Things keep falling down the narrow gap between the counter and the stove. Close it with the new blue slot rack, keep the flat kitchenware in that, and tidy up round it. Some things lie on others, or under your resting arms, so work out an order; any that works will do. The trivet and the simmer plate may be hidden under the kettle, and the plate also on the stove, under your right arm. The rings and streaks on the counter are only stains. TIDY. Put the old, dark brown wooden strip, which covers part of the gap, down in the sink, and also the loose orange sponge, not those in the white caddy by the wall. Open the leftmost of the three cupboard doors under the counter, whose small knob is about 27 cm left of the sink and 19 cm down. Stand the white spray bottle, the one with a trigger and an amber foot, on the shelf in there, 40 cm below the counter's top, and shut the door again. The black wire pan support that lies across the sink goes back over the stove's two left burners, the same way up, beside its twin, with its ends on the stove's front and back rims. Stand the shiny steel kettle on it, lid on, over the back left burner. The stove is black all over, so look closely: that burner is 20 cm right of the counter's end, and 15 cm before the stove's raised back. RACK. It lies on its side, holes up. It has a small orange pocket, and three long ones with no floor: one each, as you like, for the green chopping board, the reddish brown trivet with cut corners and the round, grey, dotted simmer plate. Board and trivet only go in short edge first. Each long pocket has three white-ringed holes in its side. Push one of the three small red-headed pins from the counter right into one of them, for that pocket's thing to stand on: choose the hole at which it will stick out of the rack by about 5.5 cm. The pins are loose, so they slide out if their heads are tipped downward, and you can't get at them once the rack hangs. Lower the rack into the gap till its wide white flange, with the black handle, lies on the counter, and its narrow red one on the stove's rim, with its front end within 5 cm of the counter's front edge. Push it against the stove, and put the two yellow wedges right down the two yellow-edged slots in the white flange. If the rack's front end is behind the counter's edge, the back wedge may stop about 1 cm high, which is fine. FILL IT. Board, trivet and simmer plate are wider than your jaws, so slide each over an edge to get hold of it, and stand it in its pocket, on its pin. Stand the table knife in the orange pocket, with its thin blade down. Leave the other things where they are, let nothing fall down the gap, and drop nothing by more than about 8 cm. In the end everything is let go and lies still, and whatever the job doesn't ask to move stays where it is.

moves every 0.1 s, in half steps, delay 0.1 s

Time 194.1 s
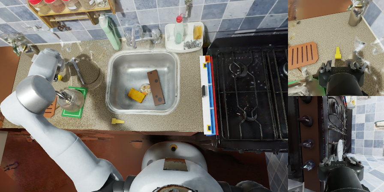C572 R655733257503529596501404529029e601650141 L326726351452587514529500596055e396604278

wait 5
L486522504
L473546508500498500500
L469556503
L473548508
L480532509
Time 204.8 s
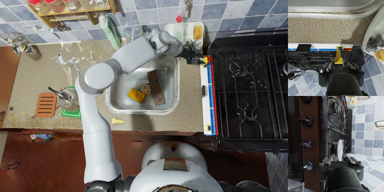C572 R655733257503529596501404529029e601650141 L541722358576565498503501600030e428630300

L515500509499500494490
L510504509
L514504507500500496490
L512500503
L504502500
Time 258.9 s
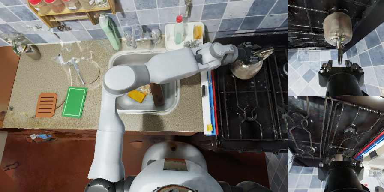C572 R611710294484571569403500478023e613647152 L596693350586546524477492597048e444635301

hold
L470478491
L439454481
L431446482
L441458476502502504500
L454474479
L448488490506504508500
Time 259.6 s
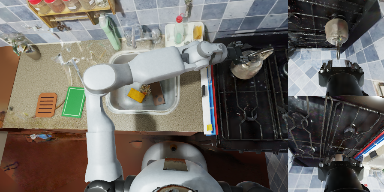C572 R611710294484571569403500478023e613647152 L581683347585547524477492597048e431629300

L436510493506508515500e454482490
L429514498507508516500e453480488
L432516499506506515500
L432518499507506516500
L430522500508506518500
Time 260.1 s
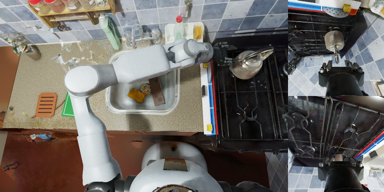C572 R611710294484571569403500478023e613647152 L563687346579557522485484597048e420623297

L454512500505504511500
L454514499505504511495
L438520499506508515495
L428518501507506516500
L454512500505504511500
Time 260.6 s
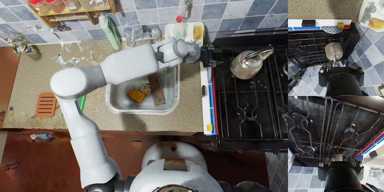C572 R611710294484571569403500478023e613647152 L548691346572566522492477597044e413618293

L455512498505506511500
L439518501506506515500
L427518504507504516500e476466476
L454512499505504511500e488474483
L454512499505506511500
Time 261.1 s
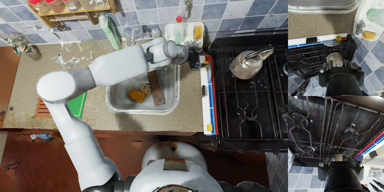C572 R611710294484571569403500478023e613647152 L535695346565572522499472596044e407613289

L440518498506506513500
L429518503506506515500
L455510498505504511500
L454510500505504511494
L439516501506506515494
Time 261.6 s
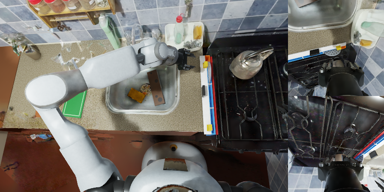C572 R611710294484571569403500478023e613647152 L521699346558579522508468595042e402609284

L427518504506506515500
L455510498504506509500
L455510498504504509500e495478483
L440514498506506515500e492474477
L428518501507506516500
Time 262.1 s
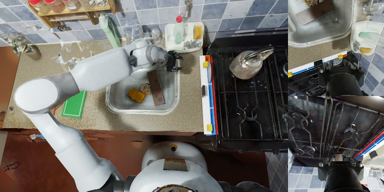C572 R611710294484571569403500478023e613647152 L506703346549584523516465592039e398605280

L455512498504504509500
L455512498502504510500
L440514498506508515500
L426516502507506516500
L455510496502504510500
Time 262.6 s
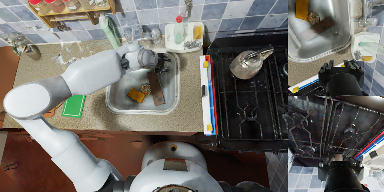C572 R611710294484571569403500478023e613647152 L490708346539588525525463590039e395602275

L455510498504506509495
L439514501506508513494
L428518499505506515500e490480476
L455510498504504509500e497482484
L455508498505504511500
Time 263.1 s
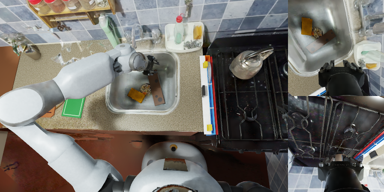C572 R611710294484571569403500478023e613647152 L477711346532591527532463587034e392599271

L440512498506508515500
L429516498506508515500
L454512499502504510500
L455510498502504510500
L439510501506506513500
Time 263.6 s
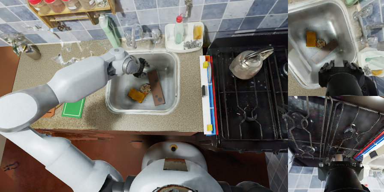C572 R611710294484571569403500478023e613647152 L463714347522593530541463583034e390597267

L429516496505506515500
L455510496502504510500
L455508498504506509495
L439512501506508513495
L429516498505506515500
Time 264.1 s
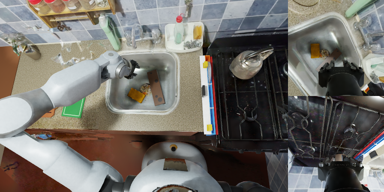C572 R611710294484571569403500478023e613647152 L447717347513594533550465579030e388595263

L455508498504504509500e508480488
L455508498504506509500e512476488
L438510499504508514500
L429514496505506515500
L455508498504504509500e519476494
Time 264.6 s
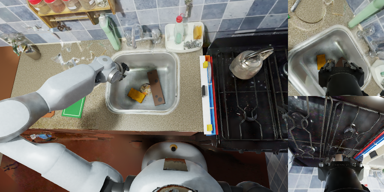C572 R611710294484571569403500478023e613647152 L432720347503593536558469575029e389592260

L455510496504504509500e531470495
L438510499505508515500
L426514495503508516500
L455506498502504510500e536474502
L455506498504504509500e551466506
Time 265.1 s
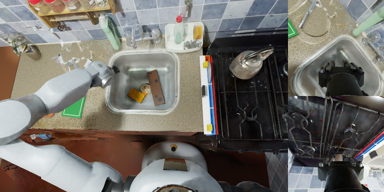C572 R611710294484571569403500478023e613647152 L418723346496592539564472572029e393587259

L438508499504508514500
L422514493503506516500
L454508499504504509500e544480511
L455506496504504509500e557478516
L437508495503508516500
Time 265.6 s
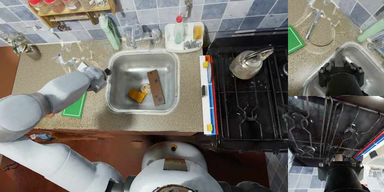C572 R611710294484571569403500478023e613647152 L404724347488589544571476566029e403583261

L424514492503508516500
L452508495502506510500e545494522
L450508496502504510500e559494529
L436508498505508515500
L422510493503506516500
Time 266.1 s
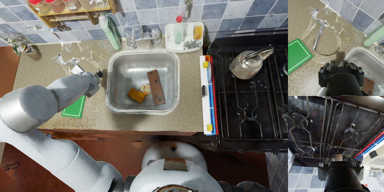C572 R611710294484571569403500478023e613647152 L388727346480585548578484561029e412582266

L452506495502504510500e543506529
L451502498503506512500e555508535
L435504496503510516500
L426506491503508516500
L450504496502504510500e542522536
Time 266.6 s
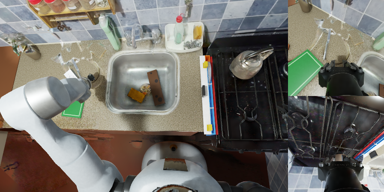C572 R611710294484571569403500478023e613647152 L372728345473581552583492555029e420585274

L459502496502504510500e543522533
L459500496500506511500
L462500493500506509500
L471498499501504506500e534522527
L475500498500502504500e544528531
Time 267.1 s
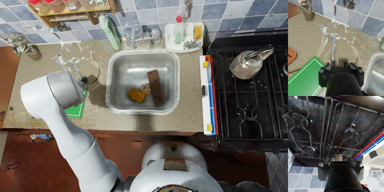C572 R611710294484571569403500478023e613647152 L364728345470578554585496552029e426590279

L481500497501504506500
L481500495
L485502496499502503500e521520519
L483500496500502504500e529524522
L485500500
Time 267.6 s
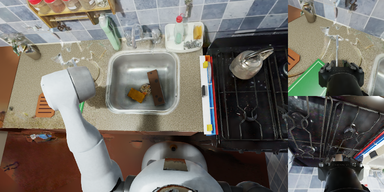C572 R611710294484571569403500478023e613647152 L360728344468577556587500550029e432594284

L488500499
L496498500
Le511508506
Le511508506
hold
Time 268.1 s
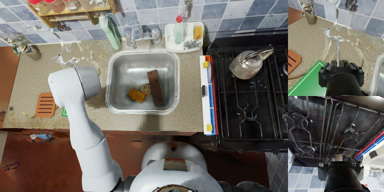C572 R611710294484571569403500478023e613647152 L359728344468577556587500550029e434597286

hold
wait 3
L493524514
L484548529
L482552530
L485538531e499550529
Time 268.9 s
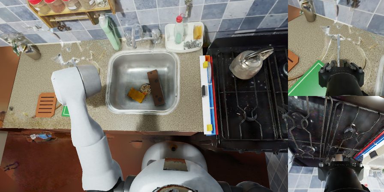C572 R611710294484571569403500478023e613647152 L356736348468577555587500550029e432602290

L489526525e508542523
L492520517
L494508511501502502471
L497504503500500500471
L501500502500500500482
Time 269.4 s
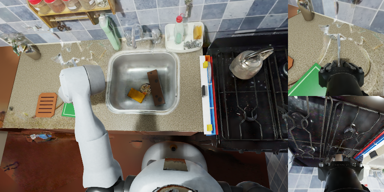C572 R611710294484571569403500478023e613647152 L354740351468577556587500550010e432608293

L501500502500500500492
L500500500500500500492
L500500500500500500492
L500476500
L500450500
L499434503
L500438500
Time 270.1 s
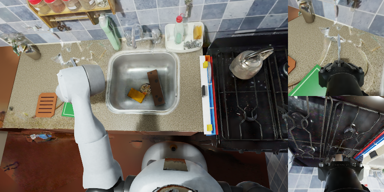C572 R611710294484571569403500478023e613647152 L355732351468577555587500550010e434605291

L500464500e520484491
L500488500e513500501
L500502496
hold
hold
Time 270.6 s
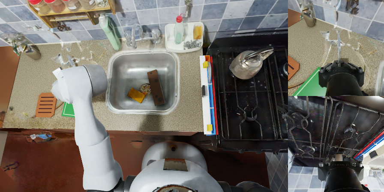C572 R611710294484571569403500478023e613647152 L354727351468577556587500550010e438600289

hold
L530498500499494492492
L561494499496490486492
L575488506497490484492
L546494501498492490492e493464475
L546494500498492490492e483460470
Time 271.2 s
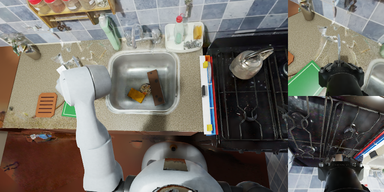C572 R611710294484571569403500478023e613647152 L366726351471581551583494556010e440595285

L564492500498488486492
L576490504497488484492
L549494502498494490492e473466468
L546492501498494490492e455462463
L564490500498488486492
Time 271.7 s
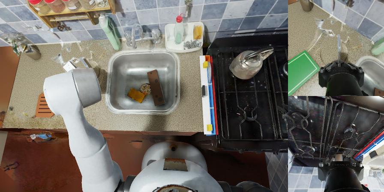C572 R611710294484571569403500478023e613647152 L379725351476585546576487564010e437587278

L578488503497488484492
L548492501498494490492e463476470
L546490501498494490492e446474467
L563490499498488486492
L580488502497490484492
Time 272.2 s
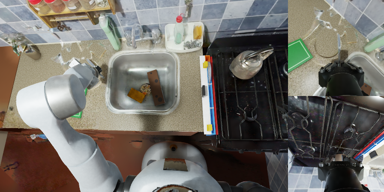C572 R611710294484571569403500478023e613647152 L395723351482589542567480571010e430581271

L548492499496494491492e459488476
L546488501499494492492e442488473
L563486503499490487492
L578486503497490484492
L546490501498494490492e460498485
